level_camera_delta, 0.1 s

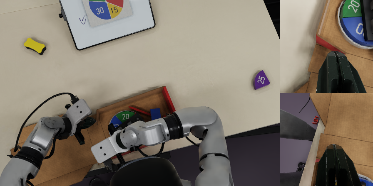R -108 885 96, -60 77 -24, -50 -12 86, 0. L -146 887 193, 61 74 28, 56 -15 -81, 0. Camera 929, 0 95 31, 100 0 0

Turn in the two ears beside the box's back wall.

R502501500500501499500 L500500500
